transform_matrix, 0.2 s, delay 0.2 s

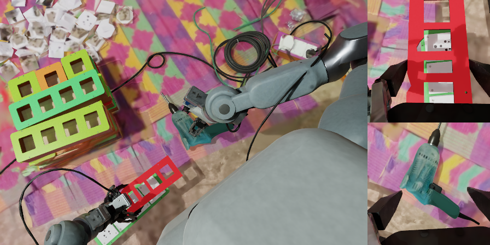R 275 -137 160, 17 8 -98, 37 -93 -1, 101. L 199 194 135, 0 -58 -81, -100 2 -1, 87. Camera 128 41 1216, 16 -12 -98, -61 -79 0
right matrix: 0.913 0.373 0.167 0.275 0.365 -0.928 0.080 -0.137 0.185 -0.012 -0.983 0.160; gripper: 0.101
left matrix: -0.016 -1.000 -0.005 0.199 -0.813 0.016 -0.582 0.194 0.582 -0.006 -0.813 0.135; gripper: 0.087

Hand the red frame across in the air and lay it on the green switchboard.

right matrix: 0.998 0.010 0.060 0.293 0.010 -1.000 0.003 -0.116 0.060 -0.002 -0.998 0.104
left matrix: 0.051 -0.998 0.031 0.172 -0.821 -0.060 -0.568 0.286 0.569 0.003 -0.823 0.104; gripper: 0.046
